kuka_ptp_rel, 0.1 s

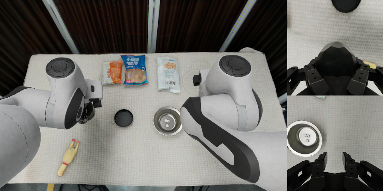R joints 0 3 10 -137 -3 139 -41, 481 -159 162, -1 -3 -100, 17 -99 3, 33. L joints -34 5 37 -145 3 150 30, 462 286 118, 1 8 -100, -96 -26 -3, 67. Camera 216 33 883, 40 3 -92, 11 -99 1

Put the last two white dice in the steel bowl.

R: PTP_REL {A1 0.03, A2 -0.03, A3 0.02, A4 -0.11, A5 -0.04, A6 0.16, A7 0.09}
R: GRIP(32.7)
L: PTP_REL {A1 -1.14, A2 0.67, A3 -0.78, A4 0.22, A5 0.89, A6 0.40, A7 -2.76}
L: GRIP(53.0)
